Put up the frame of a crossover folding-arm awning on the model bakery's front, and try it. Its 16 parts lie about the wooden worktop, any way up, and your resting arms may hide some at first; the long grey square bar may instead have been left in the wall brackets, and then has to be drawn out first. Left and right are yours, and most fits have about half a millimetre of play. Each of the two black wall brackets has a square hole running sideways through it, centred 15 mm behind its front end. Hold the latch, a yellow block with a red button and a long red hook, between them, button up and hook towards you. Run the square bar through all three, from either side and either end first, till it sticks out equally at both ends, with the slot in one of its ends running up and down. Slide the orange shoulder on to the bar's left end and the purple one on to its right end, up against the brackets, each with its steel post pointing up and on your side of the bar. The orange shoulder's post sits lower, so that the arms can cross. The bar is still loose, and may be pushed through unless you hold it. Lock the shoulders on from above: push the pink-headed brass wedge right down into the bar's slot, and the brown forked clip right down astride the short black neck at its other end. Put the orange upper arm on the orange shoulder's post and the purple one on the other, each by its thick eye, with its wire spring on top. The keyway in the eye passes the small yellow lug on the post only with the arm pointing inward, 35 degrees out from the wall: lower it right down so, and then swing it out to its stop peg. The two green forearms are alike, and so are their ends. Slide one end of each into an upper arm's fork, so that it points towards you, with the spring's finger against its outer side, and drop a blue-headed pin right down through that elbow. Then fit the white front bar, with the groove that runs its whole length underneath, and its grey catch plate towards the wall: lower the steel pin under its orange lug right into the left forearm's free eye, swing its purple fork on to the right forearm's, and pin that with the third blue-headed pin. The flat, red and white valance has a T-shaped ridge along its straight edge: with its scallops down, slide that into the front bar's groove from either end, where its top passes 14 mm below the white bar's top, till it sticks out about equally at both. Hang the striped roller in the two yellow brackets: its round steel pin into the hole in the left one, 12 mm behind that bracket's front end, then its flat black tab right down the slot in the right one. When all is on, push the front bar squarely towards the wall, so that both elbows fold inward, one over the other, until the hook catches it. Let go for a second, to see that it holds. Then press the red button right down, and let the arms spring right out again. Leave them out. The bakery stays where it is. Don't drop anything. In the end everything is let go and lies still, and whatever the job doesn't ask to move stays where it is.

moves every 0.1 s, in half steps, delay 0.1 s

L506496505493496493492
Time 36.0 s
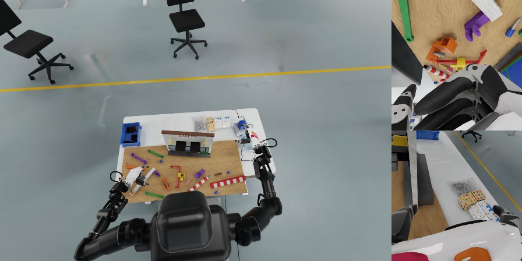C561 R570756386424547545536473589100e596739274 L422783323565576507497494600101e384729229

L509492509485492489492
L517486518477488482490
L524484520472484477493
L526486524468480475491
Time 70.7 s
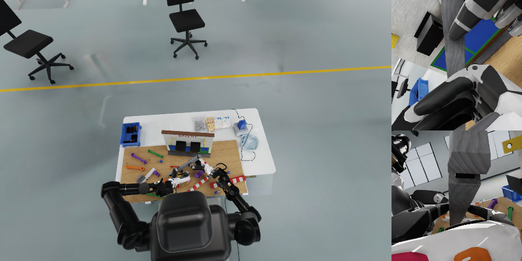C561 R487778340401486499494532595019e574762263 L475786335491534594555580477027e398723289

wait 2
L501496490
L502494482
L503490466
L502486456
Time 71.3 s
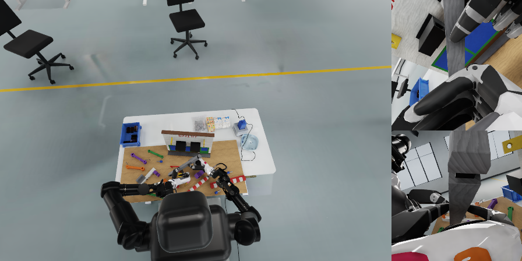C561 R487778340401486499494532595019e574762263 L475784333491533594555580477028e398723289

L501492468
L499500488
L496504498
L496504498
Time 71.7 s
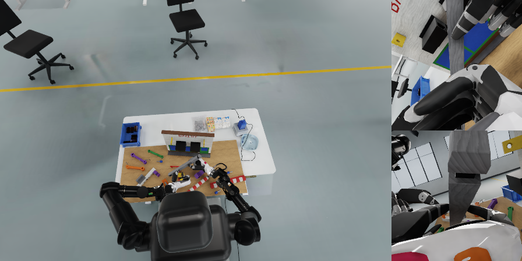C561 R487778340401486499494532595019e574762263 L476783328491533594555580477028e397723288

L496504498
L496504498
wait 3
R509502507496502500490
R521502516492504499490
R542520528486508499490
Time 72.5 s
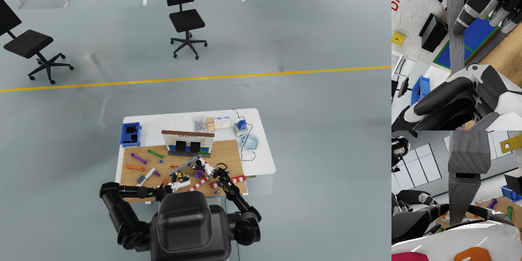C561 R489778341401486500495534594019e575761264 L475783328491534594555580477028e397723288

R557536537482510500490
R577542543474516500490
R590536546470520499490
R599522543470522501490
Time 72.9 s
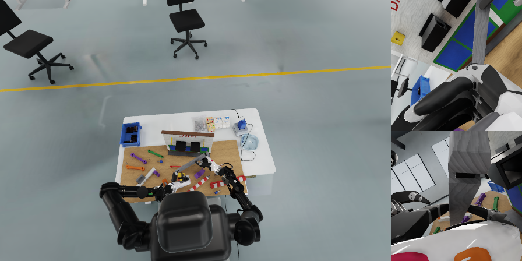C561 R501785349402487512503549587019e577760265 L475783328491534594555580477028e397723288

R603512539470524503490
R605500535467524505490e549464510
R607494533465526507490e557456513
R612486530465528505490
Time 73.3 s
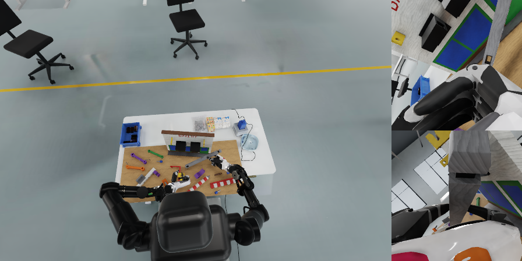C561 R522786356406487532514570570019e585755266 L475783328491534594555580477028e397723288

R610478526465528509490
R601474521465528513490
R601476517465530513490
R593478512465528513490
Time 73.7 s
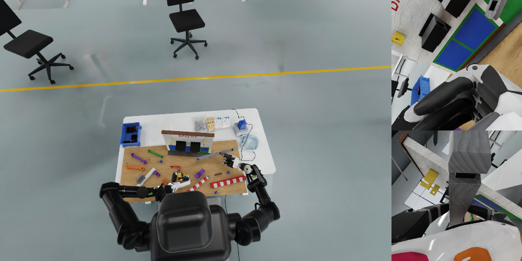C561 R543781362417490554518588545019e595744268 L475783328491534594555580477028e397723288

R584480509463528515490e546404520
R560484505467524515490
R544488504473522514490
R506498503477518512490
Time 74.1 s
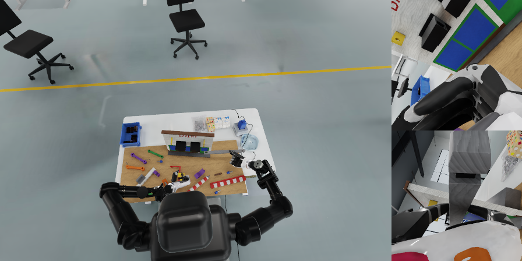C561 R557778363430496571512598517019e604728272 L475783328491534594555580477028e397723288

R480502502481514508490
R462502499489504507490e496486518
R462500501e496482518
R482496504
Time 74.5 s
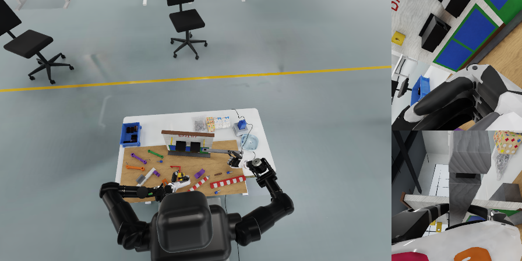C561 R554779363436501577506600504019e604725274 L475783328491534594555580477028e397723288

R492496501
hold
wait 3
R494500501
R490500501500502500490
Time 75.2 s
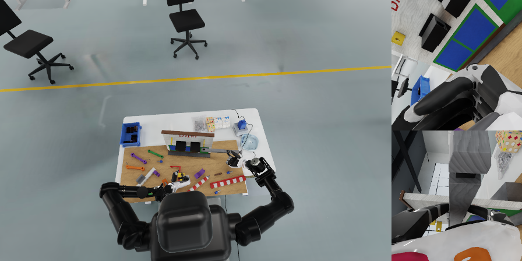C561 R552778364436501577507600504019e604723275 L475783328491534594555580477028e397723288

R490498501
R492498499e499484508
R494500501e501482510
R496496504
